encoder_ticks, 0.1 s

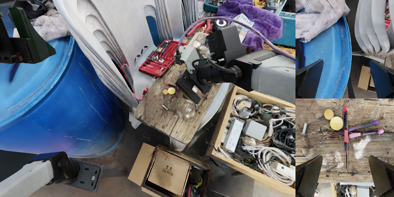R joints 31 107 74 -23 -21 -32, 359 -47 75, 26 58 -77, 93 -36 4, 86. L joints 17 59 75 -52 13 9, 276 364 305, 82 1 -57, 1 -100 0, 87. Camera 62 0 558, 42 18 -89, 20 -97 -10
2404,3270,2891,1790,1810,1686,86,2240,2722,2905,1455,2197,2152,87

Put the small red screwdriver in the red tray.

2412,3291,2919,1804,1789,1667,87,2240,2722,2905,1455,2197,2152,87
